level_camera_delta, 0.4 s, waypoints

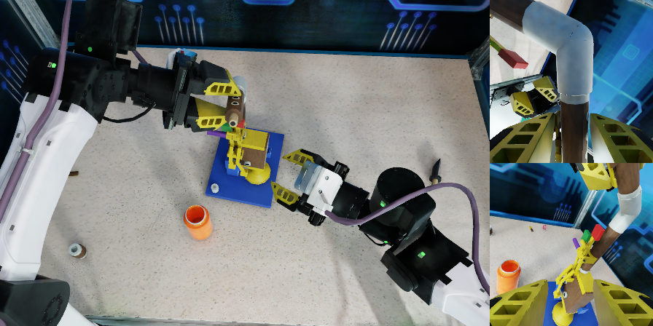R 66 559 245, -83 17 53, 42 -41 81, 39. L -19 461 314, 93 36 3, 31 -82 48, 30. Camera 826, 1 90 43, 100 -1 0

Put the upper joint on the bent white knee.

R500500500500500500499 L496503494500513497470
